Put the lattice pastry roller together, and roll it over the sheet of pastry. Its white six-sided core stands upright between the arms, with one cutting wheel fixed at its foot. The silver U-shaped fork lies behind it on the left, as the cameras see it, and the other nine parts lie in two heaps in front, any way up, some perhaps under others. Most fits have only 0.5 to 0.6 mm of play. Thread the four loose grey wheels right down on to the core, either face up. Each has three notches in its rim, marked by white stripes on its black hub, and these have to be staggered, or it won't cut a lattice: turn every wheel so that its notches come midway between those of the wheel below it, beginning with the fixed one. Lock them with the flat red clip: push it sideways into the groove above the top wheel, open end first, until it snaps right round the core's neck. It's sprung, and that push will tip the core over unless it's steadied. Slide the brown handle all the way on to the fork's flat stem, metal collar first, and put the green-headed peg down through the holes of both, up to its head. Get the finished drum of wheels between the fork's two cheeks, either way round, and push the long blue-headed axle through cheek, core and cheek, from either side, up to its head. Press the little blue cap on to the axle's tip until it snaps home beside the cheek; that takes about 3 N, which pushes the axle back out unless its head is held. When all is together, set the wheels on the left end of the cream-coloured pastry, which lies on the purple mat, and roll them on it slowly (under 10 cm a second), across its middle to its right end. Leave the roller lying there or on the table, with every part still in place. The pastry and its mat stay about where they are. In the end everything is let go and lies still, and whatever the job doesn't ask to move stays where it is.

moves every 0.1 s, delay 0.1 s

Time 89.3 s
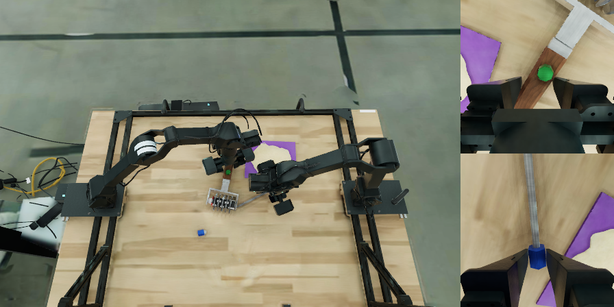C565 R532755333496598520462480590020 L495760351500600491406497466044

R483496496499501503490 L505497501500498498490
R483496496499501503490 L505497501500498498490
R488499497 L502498499
R490500496 L498501499499500500461
R494499497 L500500500500500499462
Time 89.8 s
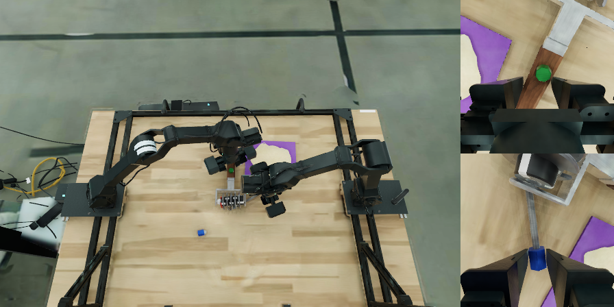C565 R524754330492598518463480591020 L497758353504600492408501462039

R497499500 L500500499500500500462
hold
hold
hold
hold
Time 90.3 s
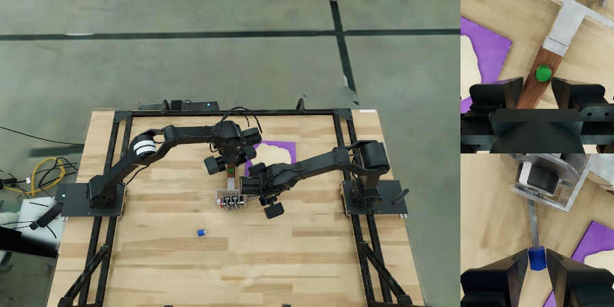C565 R524754329492598518463480591020 L497758352505600492407501462039

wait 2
R503500501
R506501502
R509501503
R512500504
R514500505
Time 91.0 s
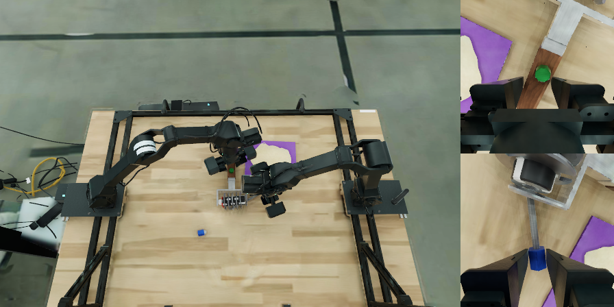C565 R526754330492598518464480591020 L498758352505600492408502462038

R515501505 L500500501500500500463
R514501504 L500500501500500500464
R514501504 L500500500500500500465
R514501503
R515502503
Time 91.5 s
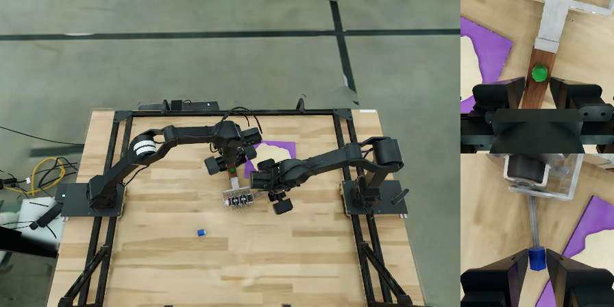C565 R532754333491598519465479591020 L498758352505600492408502462034

R515502503
R515501504
R514501504
R514501504
R515499504
